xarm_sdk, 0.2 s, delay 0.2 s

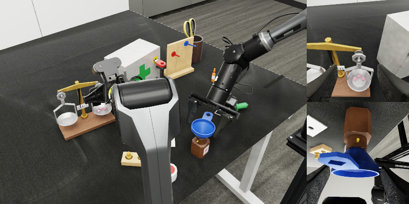R 203 -15 110, -14 69 -71, -98 -20 -1, 84. L 492 141 166, 89 -14 -43, -16 -99 -1, 61. Camera -143 470 685, 59 -50 -64, -65 -76 -1
right.set_servo_cartesian([203.0, -14.9, 109.6, -179.3, 44.6, -77.9])
right.set_gripper_position(668)
left.set_servo_cartesian([491.7, 140.9, 165.6, -178.9, -64.4, -9.9])
left.set_gripper_position(489)

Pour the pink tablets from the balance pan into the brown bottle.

right.set_servo_cartesian([202.9, -14.9, 109.4, -179.3, 44.6, -77.9])
right.set_gripper_position(672)
left.set_servo_cartesian([512.9, 132.7, 152.6, -177.8, -64.6, -11.4])
left.set_gripper_position(395)
